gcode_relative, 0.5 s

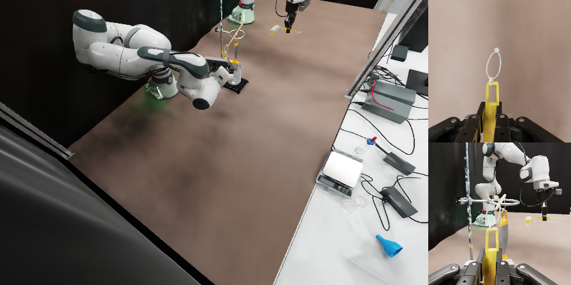R 363 -391 264, -27 96 -9, 96 27 -2, 17. L 481 207 176, 13 -2 -99, -2 -100 2, 16. Camera 844 -1138 868, -35 42 -84, 83 56 -6

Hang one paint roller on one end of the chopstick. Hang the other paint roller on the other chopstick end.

T1 G91 G1 X0.2 Y0.2 Z0.6 A0.2 B0.0 C0.1 S0.0
T2 G91 G1 X-14.9 Y-19.9 Z14.5 A-0.2 B-2.5 C-19.9 S0.0
